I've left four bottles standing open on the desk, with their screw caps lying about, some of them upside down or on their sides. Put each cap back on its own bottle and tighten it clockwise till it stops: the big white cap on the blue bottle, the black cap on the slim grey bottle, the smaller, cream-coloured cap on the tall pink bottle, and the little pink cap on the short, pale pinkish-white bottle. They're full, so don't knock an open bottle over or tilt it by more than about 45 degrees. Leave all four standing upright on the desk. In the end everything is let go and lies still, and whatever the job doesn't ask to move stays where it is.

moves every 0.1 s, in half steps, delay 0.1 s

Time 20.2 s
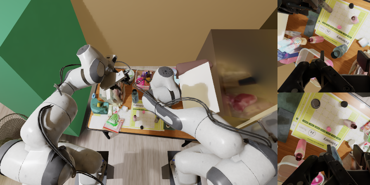C562 R517741354487599502410489457044e578635253 L481716371549587495418543462063e422634259

R494570468508476491500 L500524525487476492500
R490576461508474491500 L501526523484474490500
R495564470508478493500 L497524522487478494500
R492568469508478493500 L495526516487478494500
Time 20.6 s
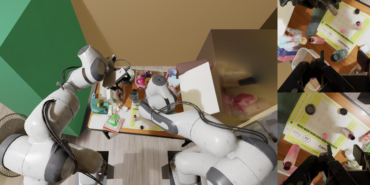C562 R514751348490599501414492449044e577635255 L483719372553585492425543450063e423633264

R492572469508478493500 L495530512485476492500
R490580463506476494500 L494532508484474490500
R495568470506480494500 L491530505487478492500
R495570472506478494500 L489534497485478492500
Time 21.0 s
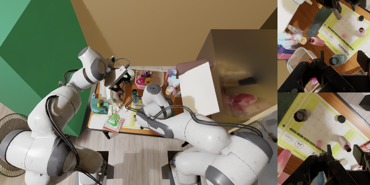C562 R511760341493600500418494443044e575634259 L484722373558581490432540439063e424633267

R495574472506478494500 L487538492484478490500
R492584469506476494500 L487540485482476489500
R496572476505478496500 L485536486485480492500
R498578480504476494500 L484536482485482492500
